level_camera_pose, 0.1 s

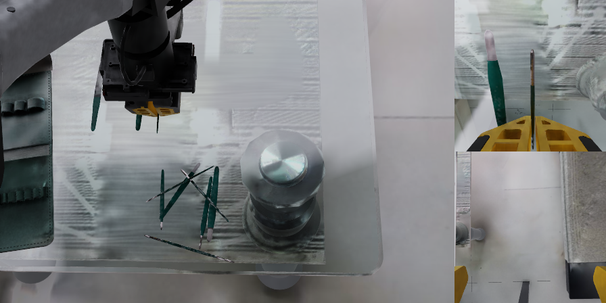R 368 391 272, 2 87 49, 100 1 -6, 94. L -120 682 402, -2 100 -2, 100 2 -2, 1. Camera 696, -5 89 45, 100 6 0
R592598318502587549600501494094 L470670350498600498600502498001

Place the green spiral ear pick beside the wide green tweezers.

L472668351500600501600500497000
